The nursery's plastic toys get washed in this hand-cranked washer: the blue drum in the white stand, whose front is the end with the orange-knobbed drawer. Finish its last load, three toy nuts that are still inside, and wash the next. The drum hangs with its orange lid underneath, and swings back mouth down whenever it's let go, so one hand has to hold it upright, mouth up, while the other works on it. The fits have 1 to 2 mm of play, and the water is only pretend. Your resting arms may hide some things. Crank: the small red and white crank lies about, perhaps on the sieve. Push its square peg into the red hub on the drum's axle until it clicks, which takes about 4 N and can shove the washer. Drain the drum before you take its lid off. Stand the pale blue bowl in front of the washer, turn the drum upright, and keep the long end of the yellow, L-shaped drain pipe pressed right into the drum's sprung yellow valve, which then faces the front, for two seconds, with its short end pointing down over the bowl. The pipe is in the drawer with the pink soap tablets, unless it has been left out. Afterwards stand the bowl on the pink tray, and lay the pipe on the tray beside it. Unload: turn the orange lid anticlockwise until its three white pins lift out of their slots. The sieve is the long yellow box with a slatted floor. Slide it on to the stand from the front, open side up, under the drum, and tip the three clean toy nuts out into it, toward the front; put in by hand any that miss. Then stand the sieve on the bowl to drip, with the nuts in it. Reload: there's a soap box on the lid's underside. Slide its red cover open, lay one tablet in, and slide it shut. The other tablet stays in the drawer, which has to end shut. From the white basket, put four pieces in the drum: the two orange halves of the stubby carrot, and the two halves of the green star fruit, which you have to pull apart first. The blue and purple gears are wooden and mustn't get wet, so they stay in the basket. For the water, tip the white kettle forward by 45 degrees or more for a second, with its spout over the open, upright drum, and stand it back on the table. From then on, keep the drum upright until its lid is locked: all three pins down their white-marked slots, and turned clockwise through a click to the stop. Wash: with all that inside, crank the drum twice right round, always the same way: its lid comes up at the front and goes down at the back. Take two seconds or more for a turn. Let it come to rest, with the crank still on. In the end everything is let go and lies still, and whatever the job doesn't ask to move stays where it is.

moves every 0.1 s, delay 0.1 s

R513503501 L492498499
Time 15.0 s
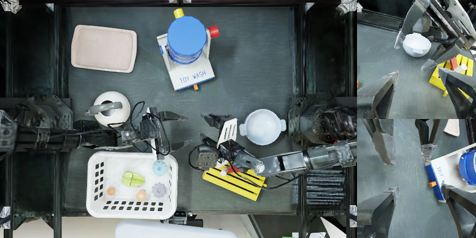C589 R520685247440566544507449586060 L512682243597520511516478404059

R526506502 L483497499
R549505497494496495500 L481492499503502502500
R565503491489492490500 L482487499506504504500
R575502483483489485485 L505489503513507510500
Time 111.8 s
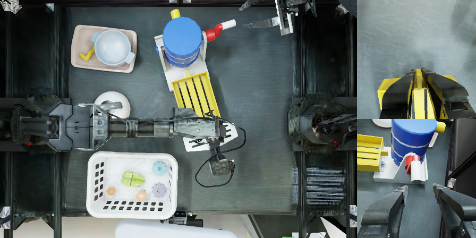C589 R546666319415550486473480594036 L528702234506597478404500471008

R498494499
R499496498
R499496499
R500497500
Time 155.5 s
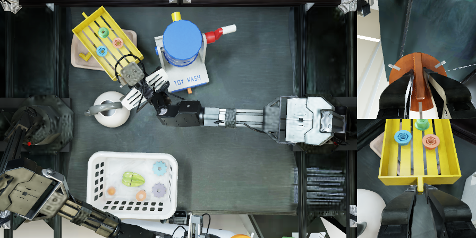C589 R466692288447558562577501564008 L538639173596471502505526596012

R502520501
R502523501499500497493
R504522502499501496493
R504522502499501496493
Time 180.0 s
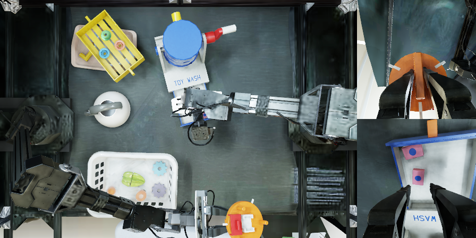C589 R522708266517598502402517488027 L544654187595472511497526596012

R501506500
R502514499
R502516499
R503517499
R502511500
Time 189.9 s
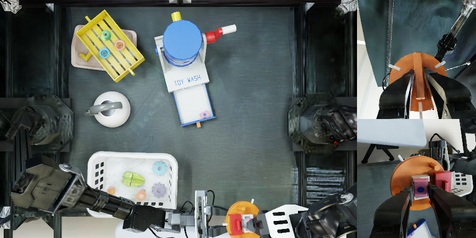C589 R546643189451575455413452515018 L544654187595472511497526596012

R500500506
R499502505
R499502504
R498502504
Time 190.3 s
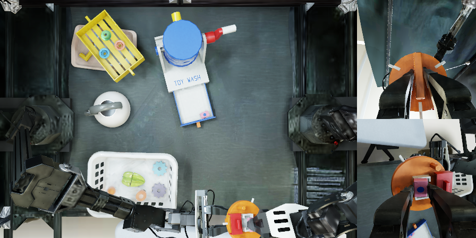C589 R546644189451574455414452515018 L544654187595472511497526596012

R497502503
R498503504
R498502503
R498502503
R498502504
R497502504
R498502504
R498502503
R498502503
R498502503
R498502503
R499501503
R499501503
R499501502
R499501502 L500500498
R498500502
R498500502
R499501502
R498500503
R498498502
R498496501
R497496501
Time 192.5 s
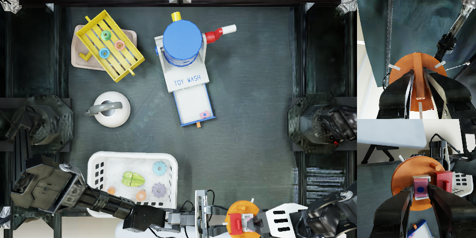C589 R546644189451574454414452515018 L544654187595472511497526596012

R497494500
R496494500
R497495501
R497496501
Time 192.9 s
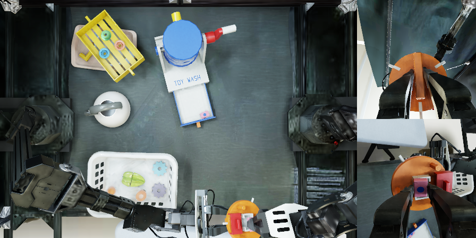C589 R546644189451575455413452514018 L544654187595472511497526596012

R497495502
R497496503
R498498504
R497498505
R497498504
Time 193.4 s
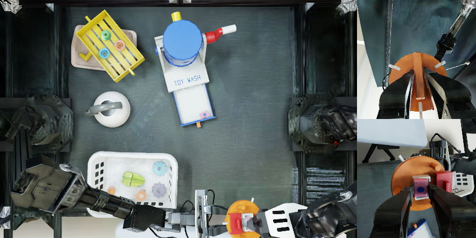C589 R546644189452575454413453514018 L544654187595472511496526596012

R499498503
R500498503
R500499503
R500501501
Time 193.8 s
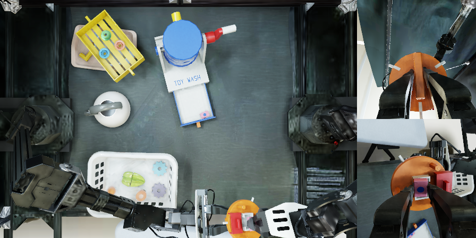C589 R546644190451575454413452514018 L544654188595472511496526596012

R499501500
L499499498
R498499501 L499498498
L499499498
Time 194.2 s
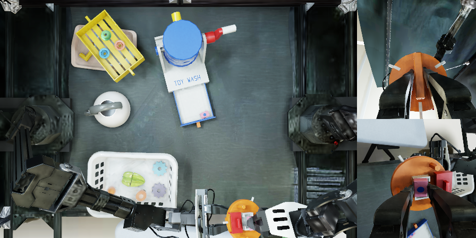C589 R546644190451574454413452515018 L544654188595472511496526596012

L499499498
L499499499
L499499499
L499498498
L499498499
hold
R498499501 L499498497
L499499497
hold
L499499498
R498499500 L499497498
L499498499
L499498499
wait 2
R499496500 L499499498
R499494499 L499497499
R499491500
R500489501
R500489503
R499489503
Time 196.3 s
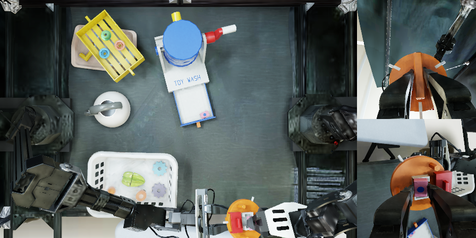C589 R546644190452575455413453514018 L544654188595472511496526596012

R499490502 L499500498
R499490502 L499501497
R499490501 L499501497
R499490502 L499500498
R499490501 L499501498
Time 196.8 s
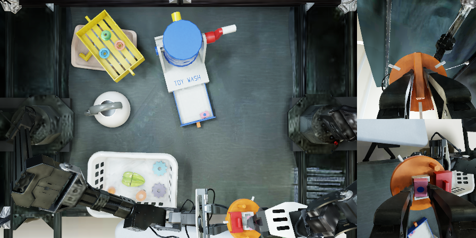C589 R546643190452576456413453515018 L544654188595472512496526596012

R500492501
R500494501
R504496494 L502502507
R506496490 L510503525499495501490
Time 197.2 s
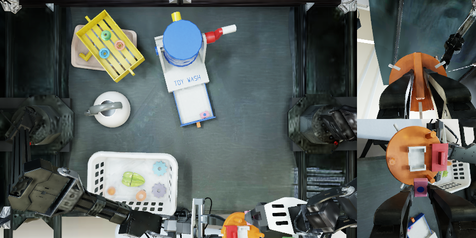C589 R545642193449575458414451517018 L541653179596471505502525597012

R505498490 L512503529499494501490
R503499493 L508502521499495500490
R501500496 L503501509
R500499498 L499502498
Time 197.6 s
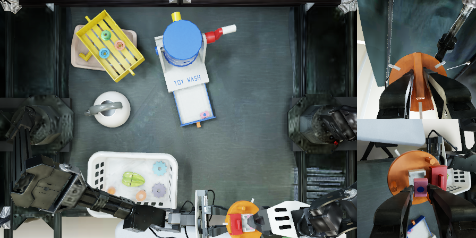C589 R546641191450575456414452515018 L544653188595472511496526596012

L499502495
L499501496
L499502496
L499502498
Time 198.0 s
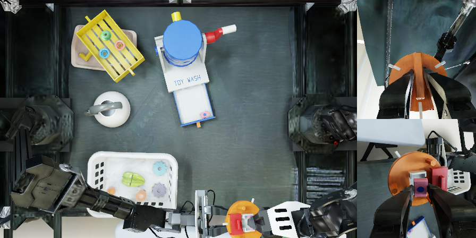C589 R546641191450574456414451515018 L544653187595471511497526596012

L500503500
L501502501
L500503500
L500503500
hold
R499500498 L500502500
R497499498
R497499498 L500502499
R498501499 L500502500
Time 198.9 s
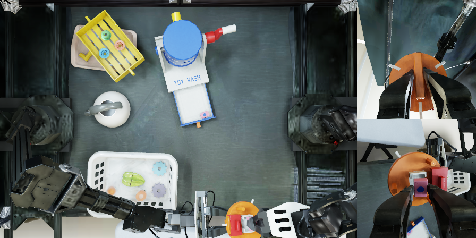C589 R545641190450574455414451515018 L543653187595471511497526596012

R499503499 L501502500
R499505500 L500502500
R499504500 L500502499
R500506501
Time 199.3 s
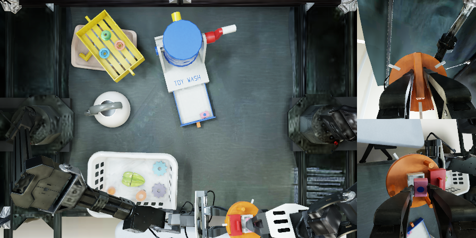C589 R545641190450574455414451515018 L544653187595471511497526596012

R500507501
R501506502
R501507503
R502507505
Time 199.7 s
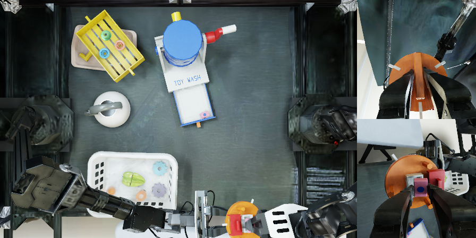C589 R544641190450574455414451515018 L544653187595472511497526596012

R501506505
R501505505
R502504505
R503506504
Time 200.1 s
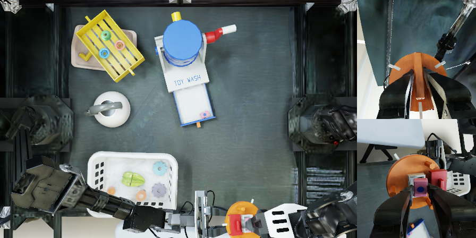C589 R545642190451574455414451514018 L544654187595472511497526596012

R503505504
R502505503
R501504502
R500505503
